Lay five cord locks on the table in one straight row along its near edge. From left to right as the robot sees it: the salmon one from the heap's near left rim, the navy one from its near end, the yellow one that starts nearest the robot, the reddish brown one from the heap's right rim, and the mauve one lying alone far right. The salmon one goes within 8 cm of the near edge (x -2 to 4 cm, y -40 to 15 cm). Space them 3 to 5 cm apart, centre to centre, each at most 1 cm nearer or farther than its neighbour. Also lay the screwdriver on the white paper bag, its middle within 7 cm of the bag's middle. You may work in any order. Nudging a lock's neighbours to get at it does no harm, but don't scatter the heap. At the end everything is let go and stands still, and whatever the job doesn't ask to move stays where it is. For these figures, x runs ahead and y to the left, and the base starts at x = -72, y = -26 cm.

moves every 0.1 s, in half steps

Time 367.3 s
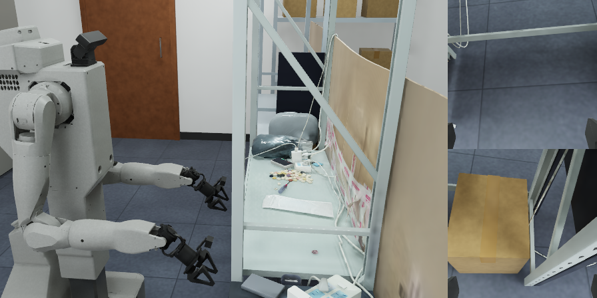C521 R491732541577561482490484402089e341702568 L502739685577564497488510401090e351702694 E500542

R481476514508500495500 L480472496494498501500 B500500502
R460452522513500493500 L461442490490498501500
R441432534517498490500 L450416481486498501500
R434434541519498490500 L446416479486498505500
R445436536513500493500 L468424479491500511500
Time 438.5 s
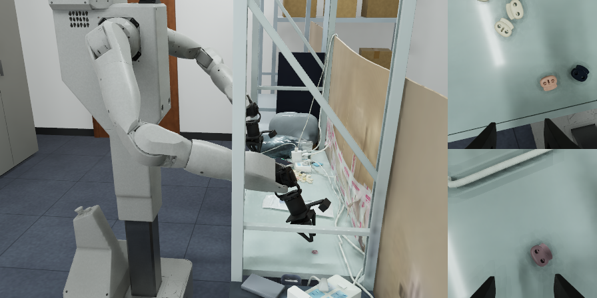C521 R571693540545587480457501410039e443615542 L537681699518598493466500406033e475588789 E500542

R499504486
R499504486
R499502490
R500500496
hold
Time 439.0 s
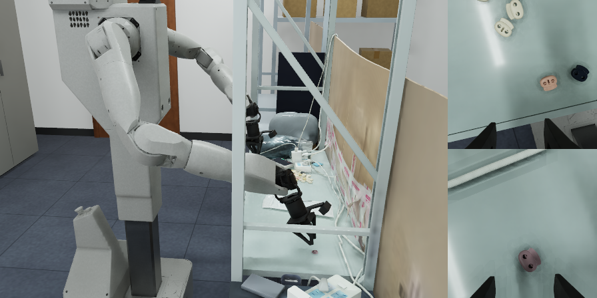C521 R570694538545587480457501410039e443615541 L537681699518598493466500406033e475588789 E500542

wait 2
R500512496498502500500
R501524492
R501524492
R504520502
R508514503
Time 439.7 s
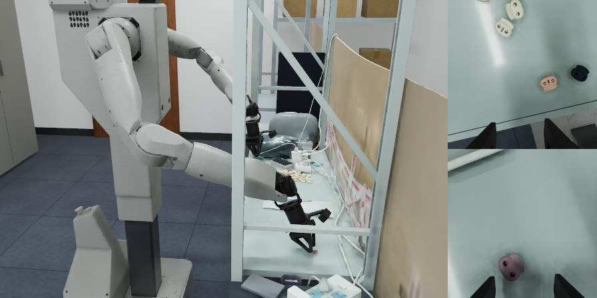C521 R570699535544587478457499410039e444616543 L537681699518598493466500406033e475588789 E500542

R512510503
R510510499
R508506499
R508508499
R508508499
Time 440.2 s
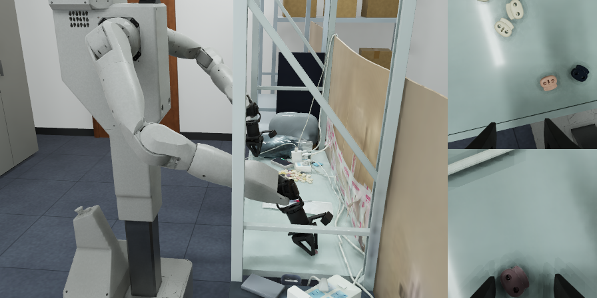C521 R572701534544587478457499410039e446616545 L537681699518598493466500406033e475588789 E500542

R508506501
R504500504
R502500504
hold
hold
hold
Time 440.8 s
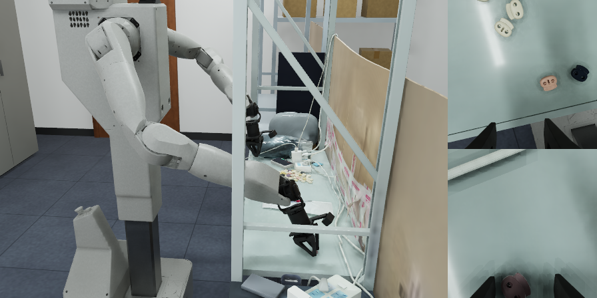C521 R573702534544587478456499410039e447616546 L537681699518598493465500406033e475588789 E500542

R500500502500500500471
R500498502500500500471
R498498500500500500483
R498498498500500500494
R500498498500500500494
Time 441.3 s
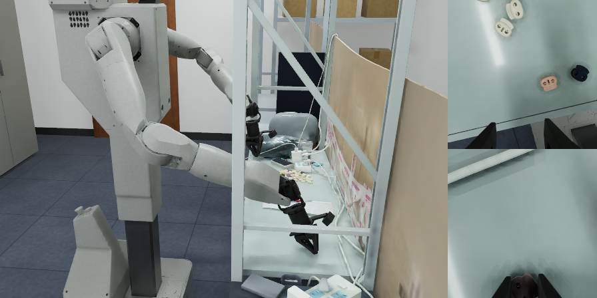C521 R573702535545587479457500410018e447616545 L537681699518598493465500406033e475588789 E500542

R500496498500500500494
R499464506
R495432515
R487422550502492498490
R475430569500488498490
R470460579502484500504
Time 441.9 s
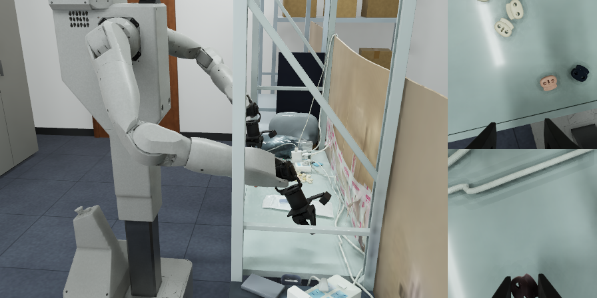C521 R571687544547586480461500408018e442615540 L537681699518598493465500406033e475588789 E500542

R465494578502484502500
R467508578500484502500
R477506550500490502500
R481500552500490500500
R480496558500490500500
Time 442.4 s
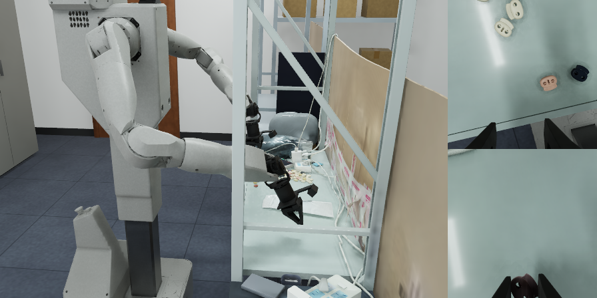C521 R564689560547587486471500404018e437616540 L537681699518598493465500406033e475588789 E500542

R477494571500486500500
R483496552502490500500
R481500550500490500500
R478500558500488500500
R475498571500486500500
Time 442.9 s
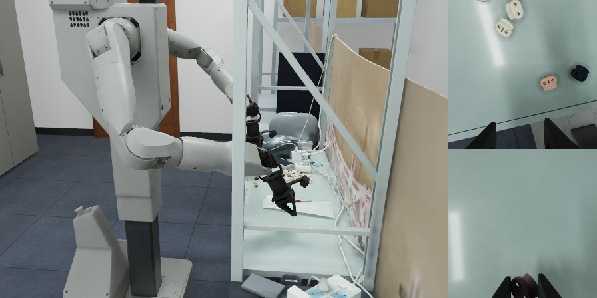C521 R560688574549586490480500402018e435618540 L537681699518598493465500406033e475588789 E500542

R481498552502490502500
R481498550500490502500
R480498562500488500500
R477496573500486500500
R482500558502490500500
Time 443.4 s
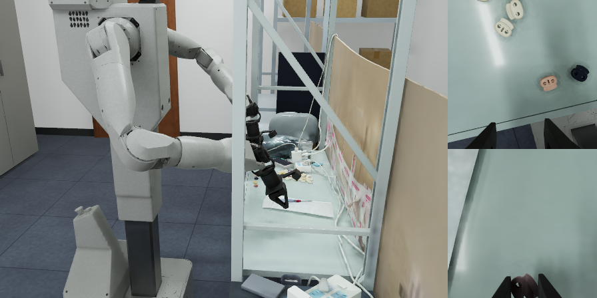C521 R555688588550587495490500400018e434619541 L537681699518598493465500406033e475588789 E500542

R481500556502490500500
R478498560500488500500
R475496573500486500500
R483496554500490500500
R483498554502490500500
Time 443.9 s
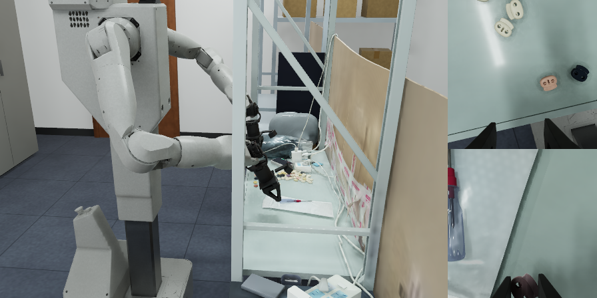C521 R550688602550587500499500400018e434622544 L537681699518598493465500406033e475588789 E500542

R480496562500488500500
R475496573500486500490
R482498558502490502504
R482496558502490502500
R480496560500488500500e511500511
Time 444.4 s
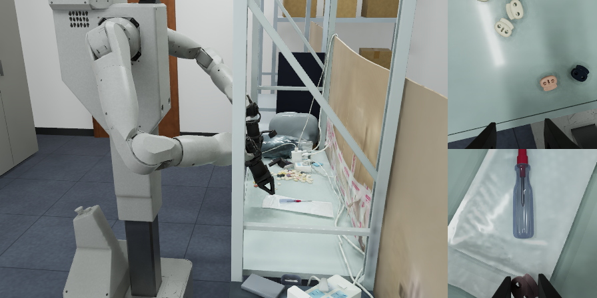C521 R545689616549587505509501400018e435624547 L537681699518598493465500406033e475588789 E500542

R477496571500486500500e513502513
R483496552502490500500
R491490551502492498500
R486490562500488498500
R479494574500486500500
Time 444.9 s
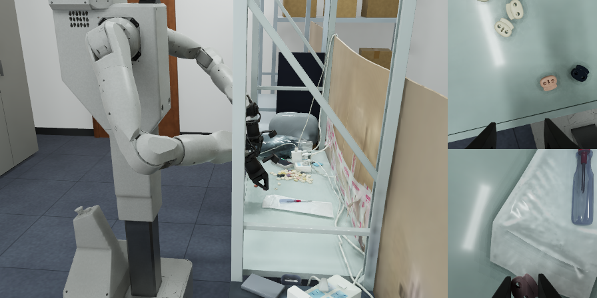C521 R541689626549587508516500401018e436625550 L537681699518598493465500406033e475588789 E500542

R482496560502490502500
R485502554502494500500
R483512554500494498500e512508523
R483516556e512508525
R485514550500494500500
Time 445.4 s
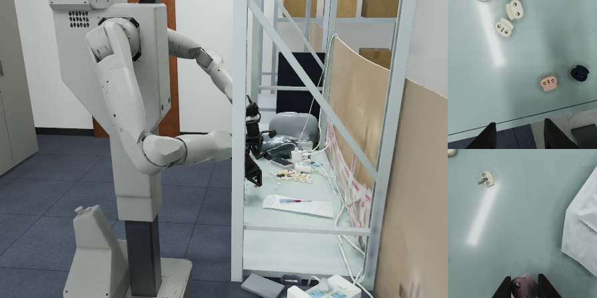C521 R535692643548587512525500403018e438628555 L537681699518598493465500406033e475588789 E500542

R492508543
R495510529
R496510520
R498510516
R495508515
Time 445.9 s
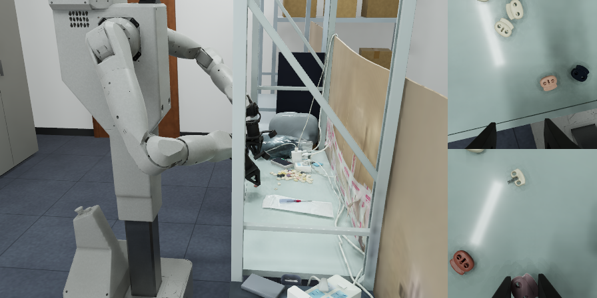C521 R534695648548587513525500403018e439630560 L537681699518598493465500406033e475588789 E500542

R495508515
R494506517
R495506515
R495506513
R499502506
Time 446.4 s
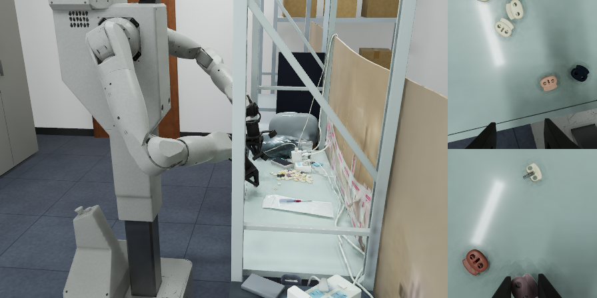C521 R533697652548587513526500403018e439631562 L537681699518598493465500406033e475588789 E500542

hold
hold
hold
R500506498
R500512498
R500516500
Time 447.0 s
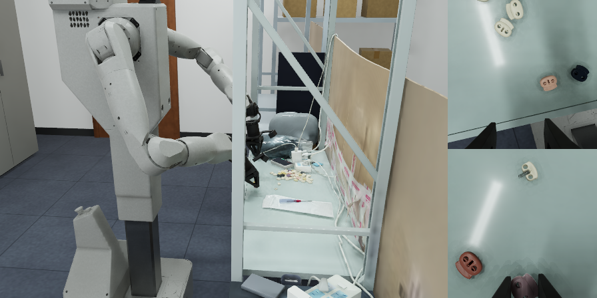C521 R534698651549587512525499403018e439631562 L537681699518598493465500406033e475588789 E500542

R498516502
R498514504
R498512504
R498510502
R498504502
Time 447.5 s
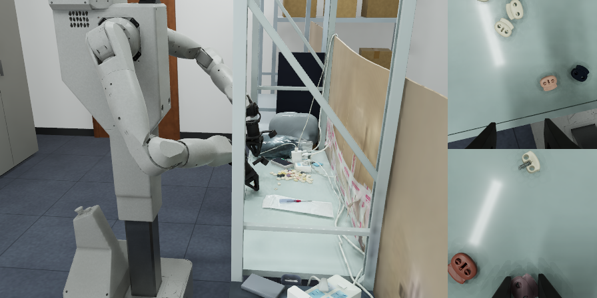C521 R533702651548587512525499403018e439632563 L537681699518598493465500406033e475588789 E500542

hold
hold
hold
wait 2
R498498502502500500515
R500496502502500500515
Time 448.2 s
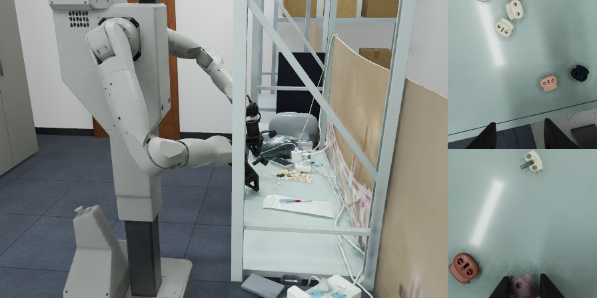C521 R533702651548587513525500403026e439632562 L537681699518598493465500406033e475588789 E500542

R500464496500500502511
R497434492
R490420459
R486426421
R482448399
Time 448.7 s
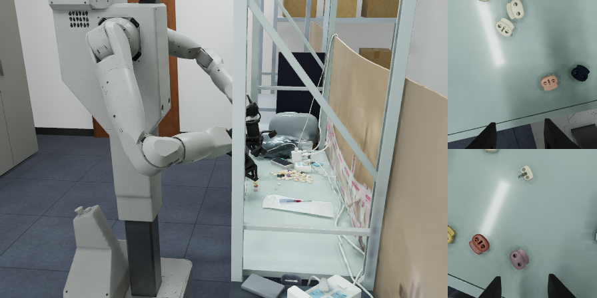C521 R531687645548586515526503404031e437628555 L537681699518598493466500406033e474588789 E500542

R483466407
R482476433
R481482454
R487480467
R491482469
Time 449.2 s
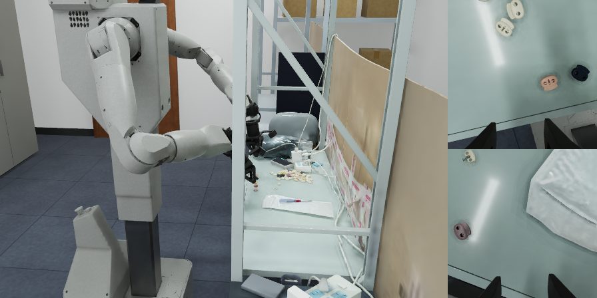C521 R528683631548587513525501403031e431622543 L537681699518598493466500406033e474588789 E500542

R494484475
R496490476
R494492482
R495490486
R495490486e504476480
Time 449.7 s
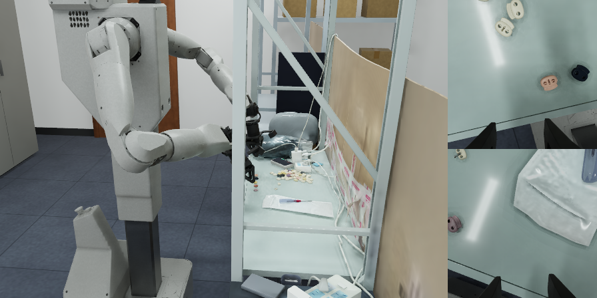C521 R526681627548587513525501403031e430619539 L537681699518598493466500406033e474588789 E500542

R496490482e506474477
R502488484
R509486489
R506490497
R502494500
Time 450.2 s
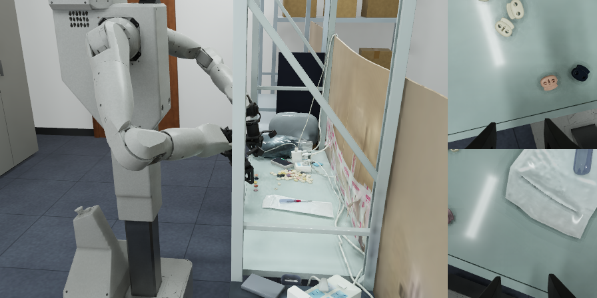C521 R525681625547587513525500403031e430617537 L537681699518598493466500406033e474588789 E500542

R500494500
R500494500
R502494500
R502496500
hold
hold
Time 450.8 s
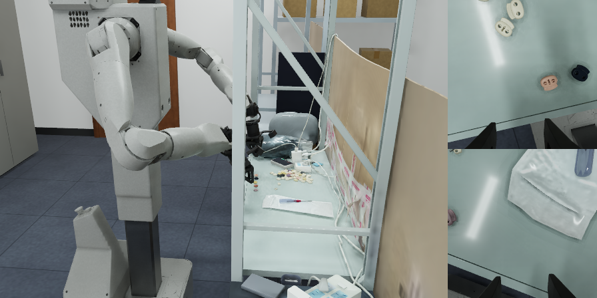C521 R525680625547587513525501403031e430617537 L537681699518598493466500406033e474588789 E500542

hold
hold
hold
hold
hold
